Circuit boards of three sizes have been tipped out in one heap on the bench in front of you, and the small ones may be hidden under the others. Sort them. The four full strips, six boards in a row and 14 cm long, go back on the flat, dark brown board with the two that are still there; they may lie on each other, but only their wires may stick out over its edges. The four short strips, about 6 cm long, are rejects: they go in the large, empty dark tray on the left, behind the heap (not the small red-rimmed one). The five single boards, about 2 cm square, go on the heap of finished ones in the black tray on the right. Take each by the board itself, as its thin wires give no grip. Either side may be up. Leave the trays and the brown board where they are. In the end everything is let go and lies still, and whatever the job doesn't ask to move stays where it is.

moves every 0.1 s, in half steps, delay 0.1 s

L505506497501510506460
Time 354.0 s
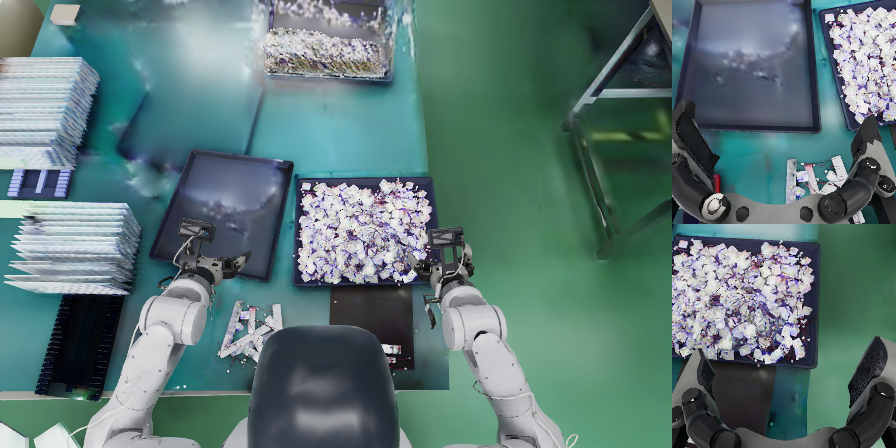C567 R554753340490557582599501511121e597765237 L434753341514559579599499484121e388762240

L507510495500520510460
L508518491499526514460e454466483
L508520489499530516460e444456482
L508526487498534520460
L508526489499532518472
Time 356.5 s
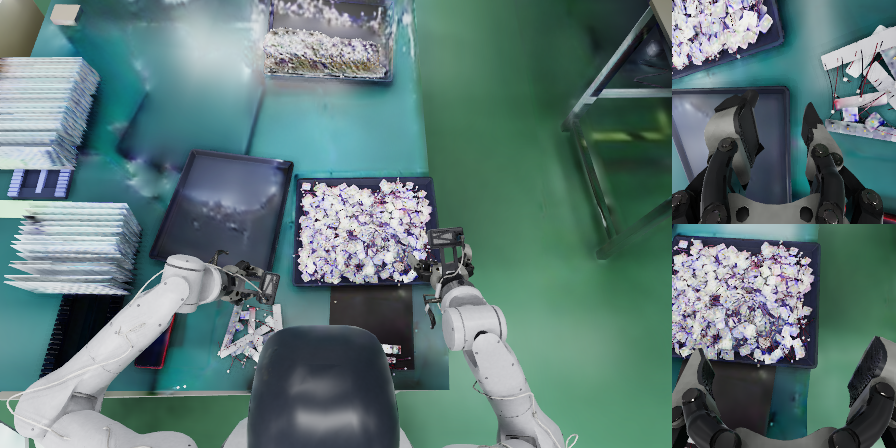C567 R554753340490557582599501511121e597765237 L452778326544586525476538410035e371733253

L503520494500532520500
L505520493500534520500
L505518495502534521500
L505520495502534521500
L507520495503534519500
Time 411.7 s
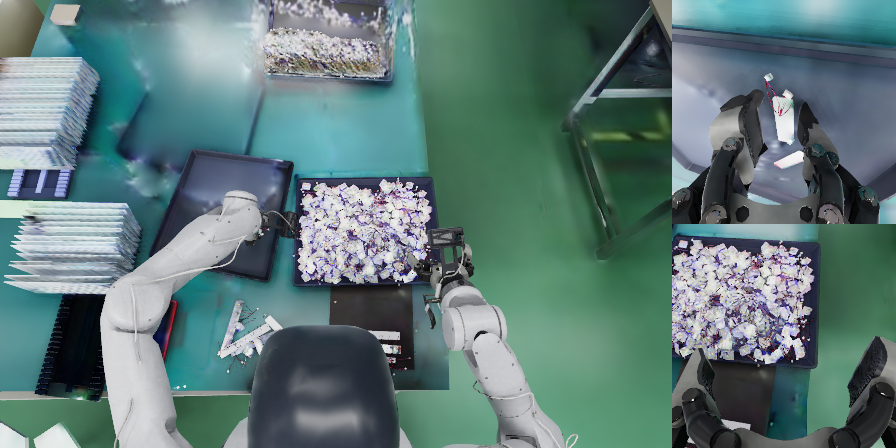C567 R554753340490557582599501511121e597765237 L443805371501597526489526404027e407709292

L500458498
L499424482
L501404464
L504436476
L503474496
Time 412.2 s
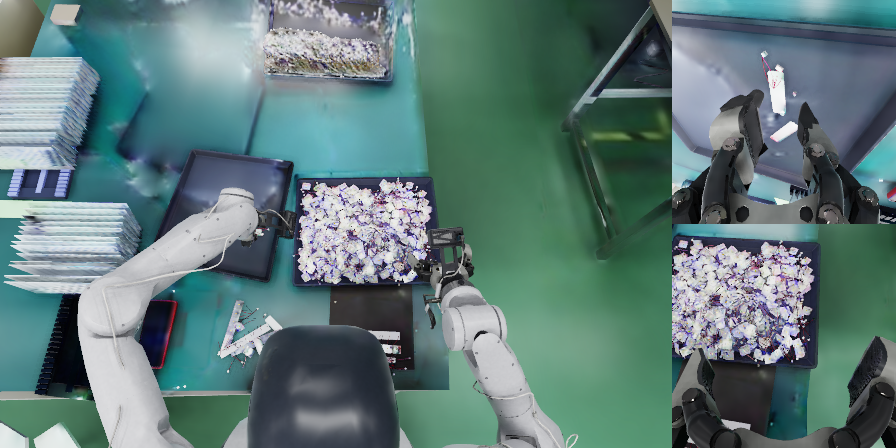C567 R554753340490557582599501511121e597765237 L443792366500597525490525404027e401702290

hold
hold
hold
L503498474498510502500
L506500448495520503500
L508502432493526503500
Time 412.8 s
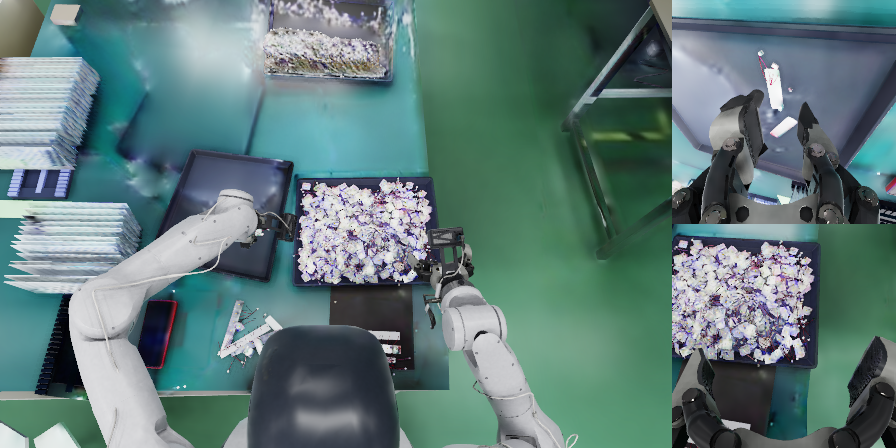C567 R554753340490557582599501511121e597765237 L444790362501597525485525404027e398700289

L509502428493524503500
L510500427495524503500
L506500454498516502500
L504500454496516501500
L507500440495520503500e486478487
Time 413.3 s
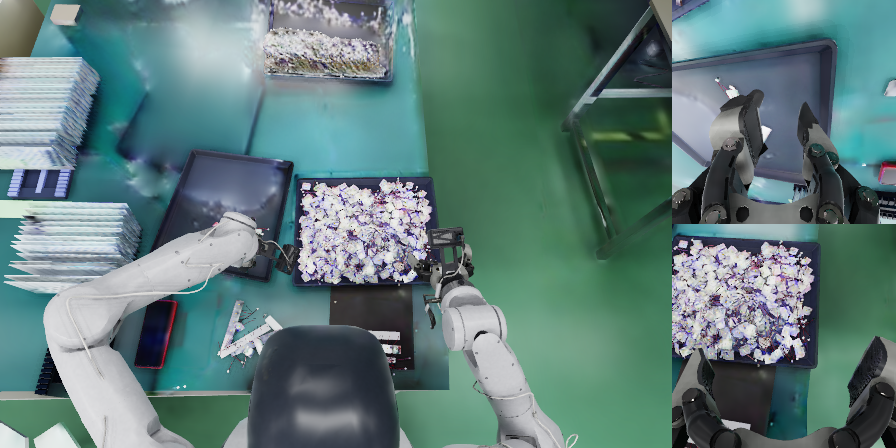C567 R554753340490557582599501511121e597765237 L446791345503598519465519409027e391697284

L510502427495524503500e486474485
L504500456497516504500
L504502456495514503500
L507502440495520503500
L510504427493524503500
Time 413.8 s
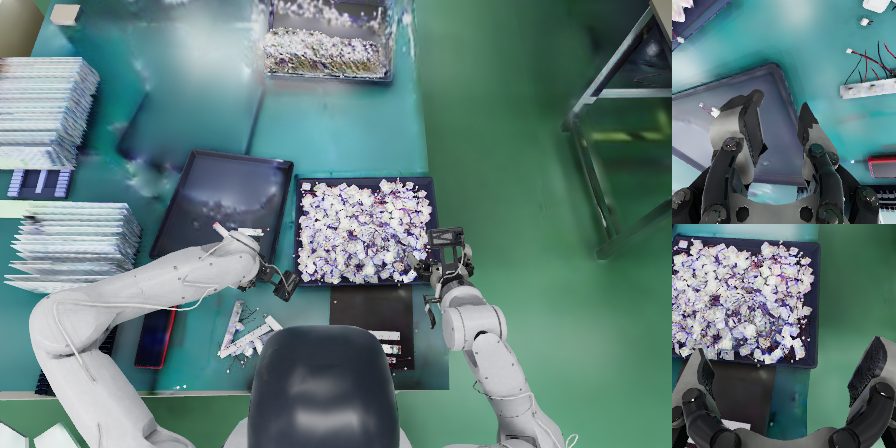C567 R554753340490557582599501511121e597765237 L448792330503599515448514415027e389693281

L506502454496516501500
L506502456498516502500e501476494
L505504440495520503500e503470494
L508504426493524505500
L504502456498516502500
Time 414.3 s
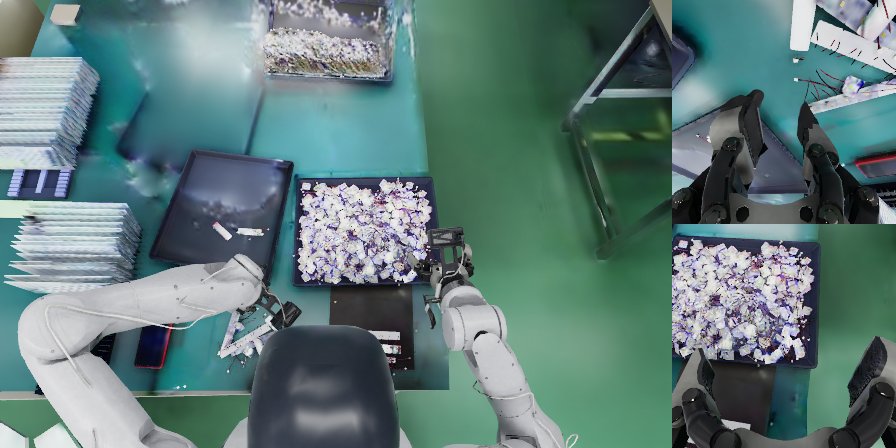C567 R554753340490557582599501511121e597765237 L450793317503599510436510424027e387690279

L506504454498516502500
L507506440495520503500e508476499
L508508424493524503500e514472501
L502502458497516504500
L503504460495514503500
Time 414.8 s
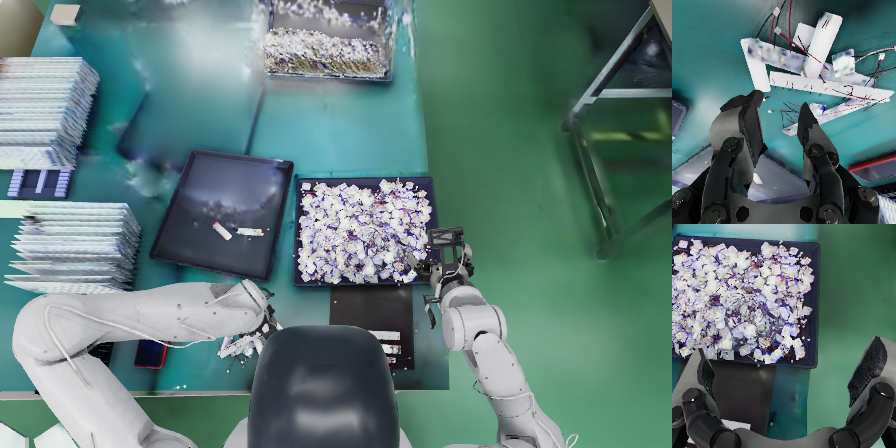C567 R554753340490557582599501511121e597765237 L451794303503600506424506436027e388686279

L506506456497516504500
L507510450495516503500e521478508
L505508462496512501500e525474509
L499504473498512502500
L500504478500508502500
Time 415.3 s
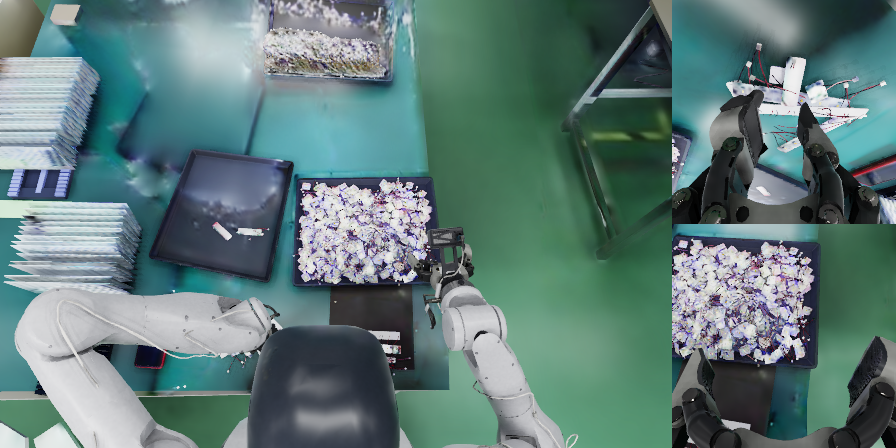C567 R554753340490557582599501511121e597765237 L453796293501600503417503445027e391683280

L502506480498508502500e521484508
L501508484498508502500e525480509
L498506491500508502500
L500506490498508502500
L502506488498508502500
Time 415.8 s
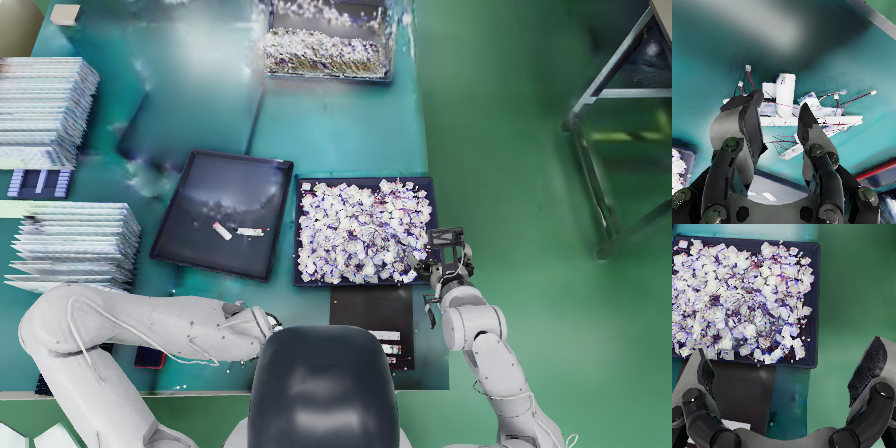C567 R554753340490557582599501511121e597765237 L453797289501600501413501451027e395680281

L502508488498508502500e525484509
L502506490e527478507
L496500499
hold
hold
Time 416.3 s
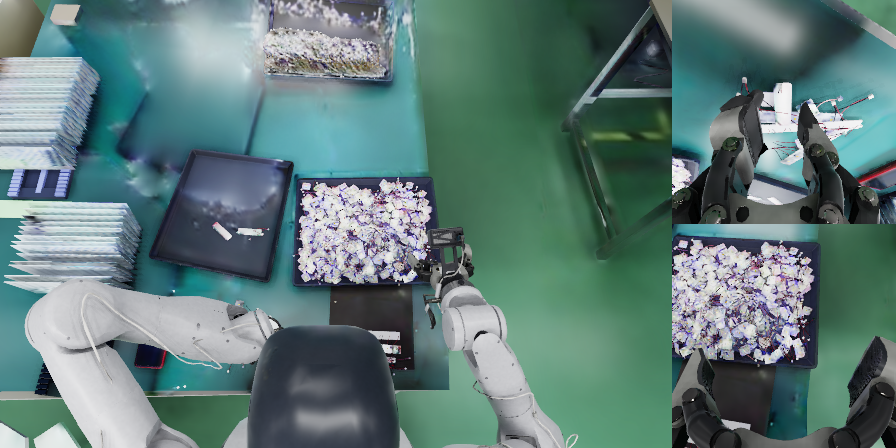C567 R554753340490557582599501511121e597765237 L453798287500600500411500454027e399678283

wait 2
L500516500
L498530502
L496534501
L498532502
L498524500
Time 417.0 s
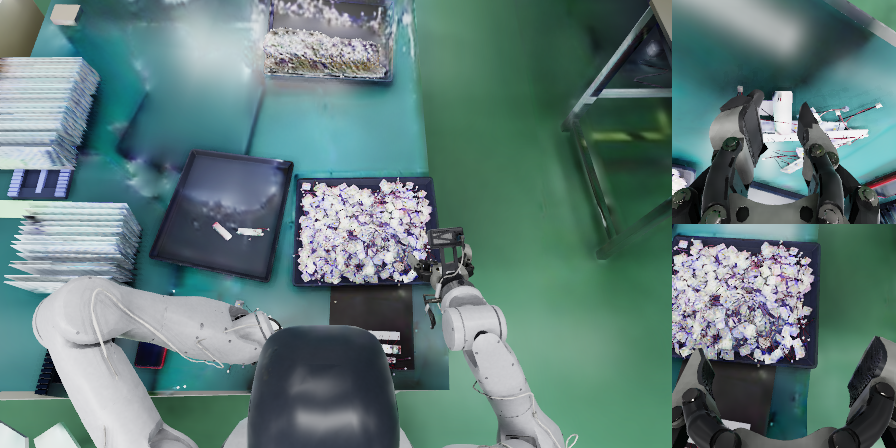C567 R554753340490557582599501511121e597765237 L453803287500600500411500455027e400681284

L498518500e515506509
L500512502e515500507
L498510502
L500506502
L500504500
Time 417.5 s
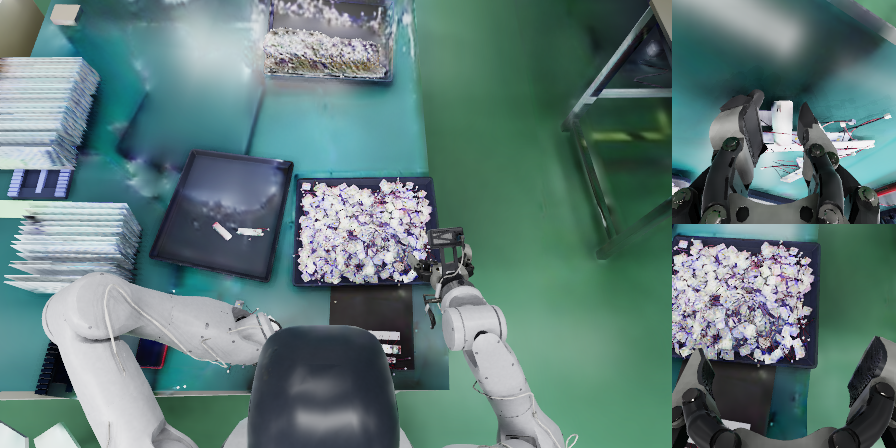C567 R554753340490557582599501511121e597765237 L453807287500600500411500455027e402683286

L500502500500502500494
L500502500500502500494
L500502498500500500488
L500502500500500500488
L500500500500500500490
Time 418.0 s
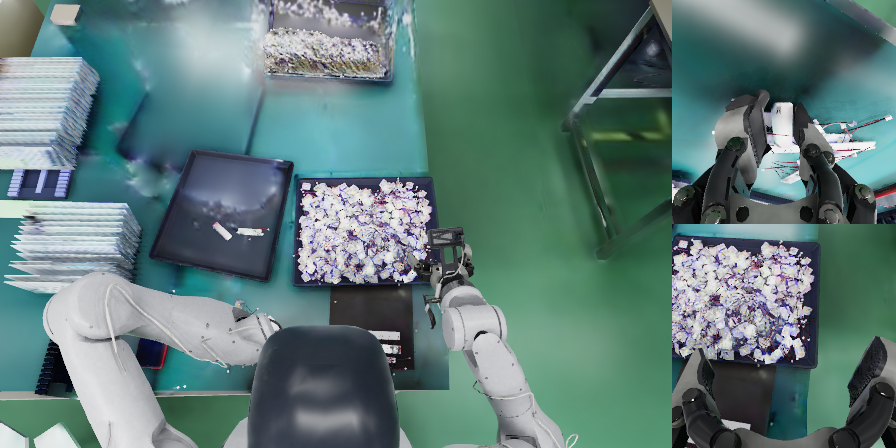C567 R554753340490557582599501511121e597765237 L453807287500600500411500455018e402683286

L500500500500500500491
L500500500500500500494
L500500500500500500494
L500494500500500500504
L500486500
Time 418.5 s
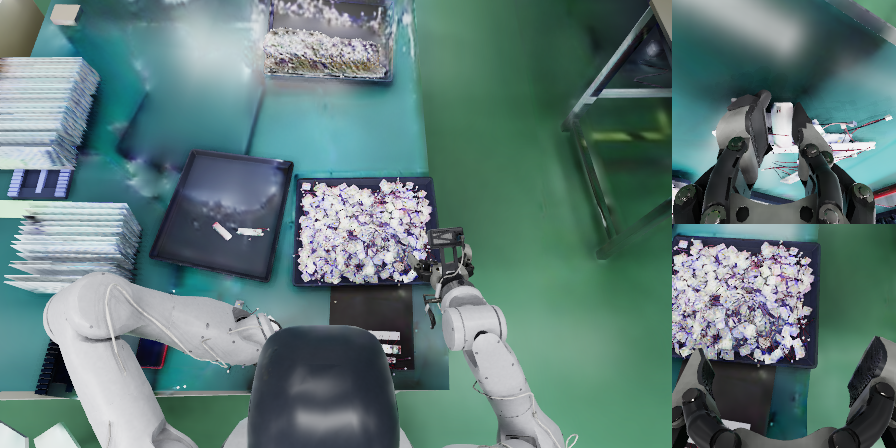C567 R554753340490557582599501511121e597765237 L453807287500600500411500455016e402682286

L500468500
L502456502
L503446505
L504440503
L504462503
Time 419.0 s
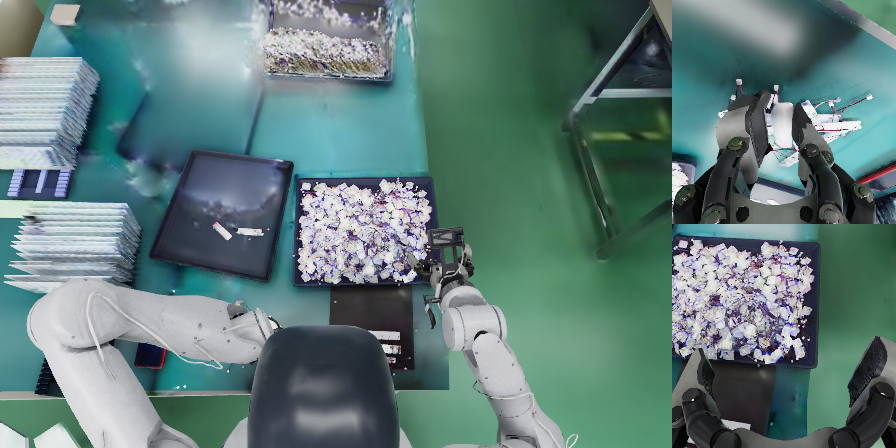C567 R554753340490557582599501511121e597765237 L452798287499600500411499455016e400677282

L503486505e505482493
Le508490499
hold
hold
hold
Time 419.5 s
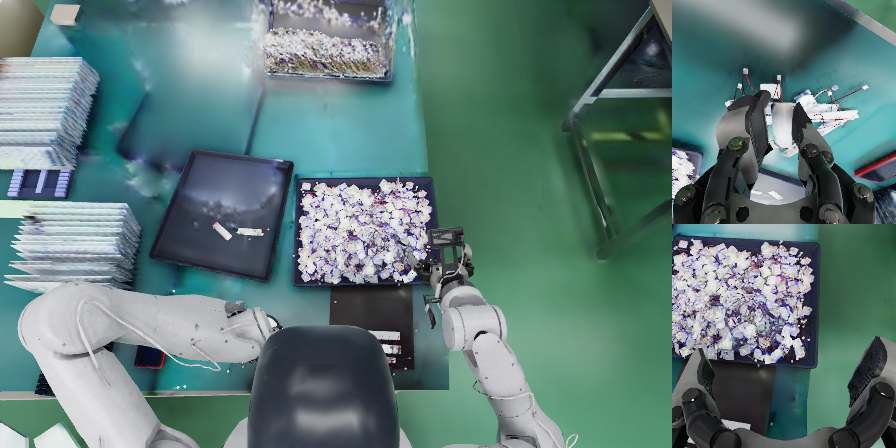C567 R554753340490557582599501511121e597765237 L453795287500600500411500455016e399673280

L492486521502492498500
L484476540506484499500
L477480561509478498500
L473488568509478498500
L471492568506480499500e494490489
L472494566506480499500e501490494
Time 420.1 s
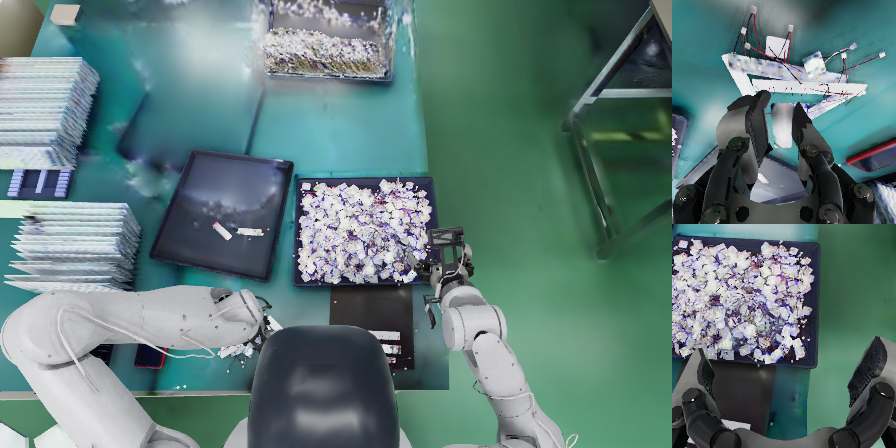C567 R554753340490557582599501511121e597765237 L448791299501600505418504442016e395672276

L469498569508480499500
L471500568507480497500
L472502566507480497500
L469506568507480497500
L472506564506480499500
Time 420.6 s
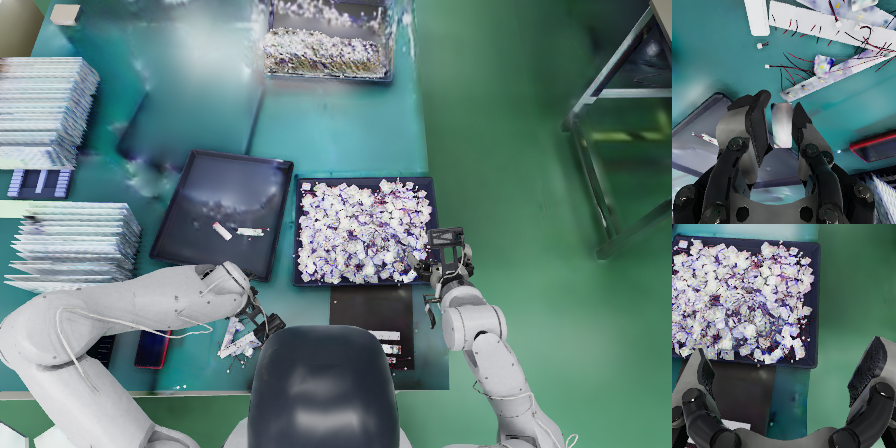C567 R554753340490557582599501511121e597765237 L441790316501599511429509430016e394672276

L472508564506478499500e508508512
L472510566507480497500
L470510564506482499500
L470514564506480499500
L470516564506480499500
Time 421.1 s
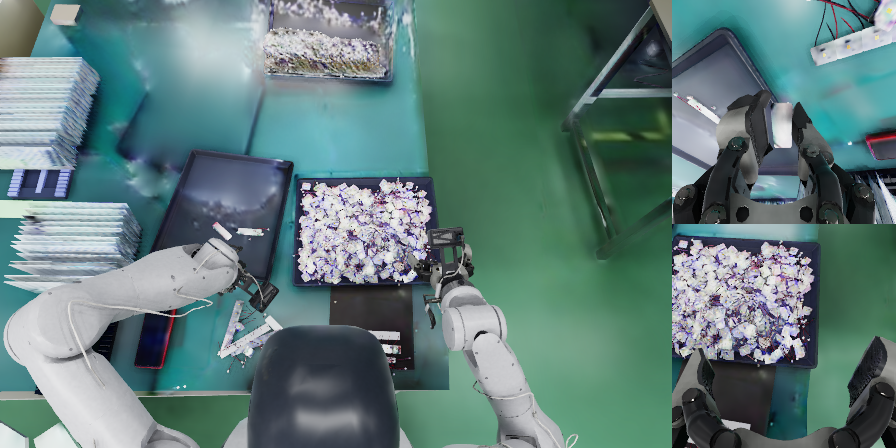C567 R554753340490557582599501511121e597765237 L434792333501598517443515419017e395675279

L472516562506480499500
L474518562507480497500
L474522564507480497500
L474524562506480499500
L477532557506482499500
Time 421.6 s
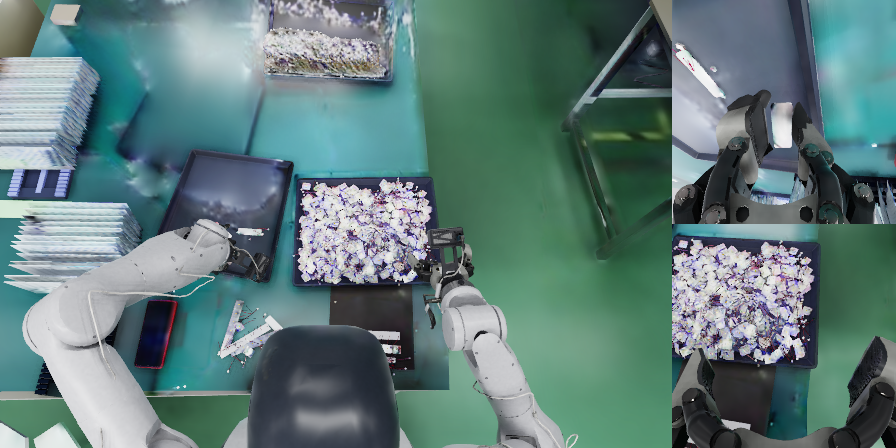C567 R554753340490557582599501511121e597765237 L426796349499597523460521411016e397682283

L476540554504484499500
L484532532502490498500
L495524513e499528508
L501526506
L497518504500500500514
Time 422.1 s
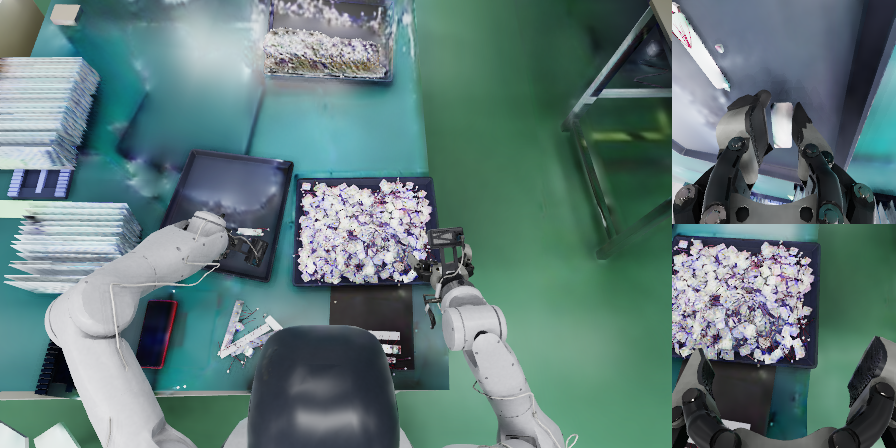C567 R554753340490557582599501511121e597765237 L423803358497596526468524408016e400689287

L500508502500500500512
L502500502500500500508
hold
hold
hold
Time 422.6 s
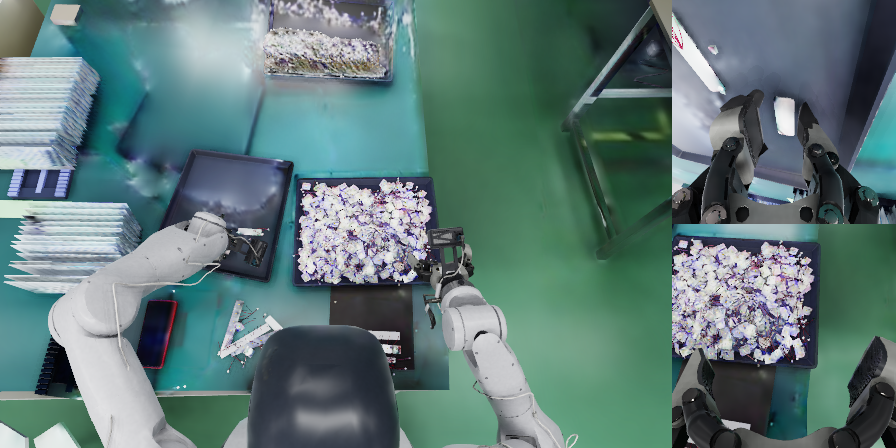C567 R554753340490557582599501511121e597765237 L422805358497597526468524408027e399690287

L502480500
L502458500
L509426483
L515408462
L513440474
L503478494
